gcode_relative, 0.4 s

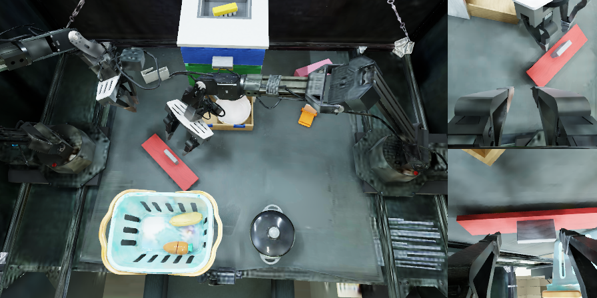R 25 155 53, -41 38 -83, -70 -71 2, 62. L 114 267 126, -23 -42 -87, -96 -5 28, 21. Camera -244 3 777, 34 2 -94, 3 -100 -1

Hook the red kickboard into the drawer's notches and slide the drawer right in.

T1 G91 G1 X-0.4 Y0.1 Z0.9 A0.0 B0.0 C0.1 S62.0
T2 G91 G1 X0.0 Y0.0 Z0.0 A0.0 B0.0 C0.0 S20.9
